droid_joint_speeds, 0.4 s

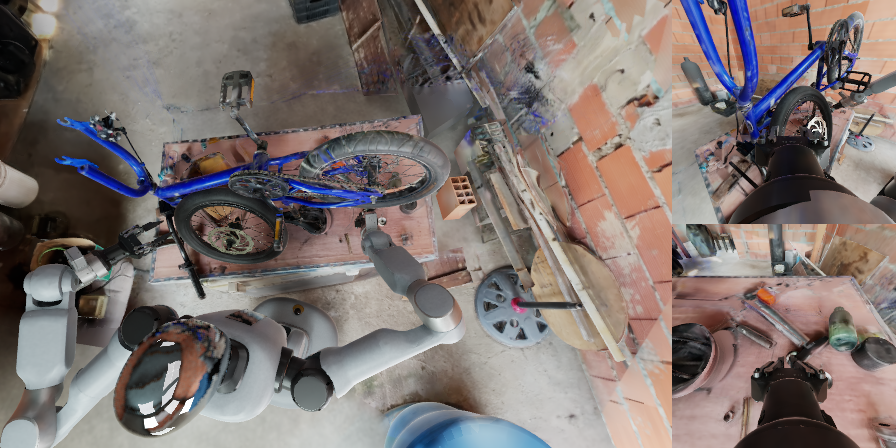R joints -141 -45 67 98 112 -6 15, 591 -206 16, 59 26 -77, 40 -92 0, 13. L joints 155 -66 -130 -134 -75 26 54, 257 359 335, 80 -44 -42, -48 -88 0, 49. Camera 165 -231 1269, 27 9 -96, 30 -96 -1

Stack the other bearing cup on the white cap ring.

[-0.02, -0.01, 0.01, -0.02, 0.00, 0.01, 0.00, 0.88, 0.00, 0.00, 0.00, 0.00, 0.00, 0.00, 0.00, 0.51]
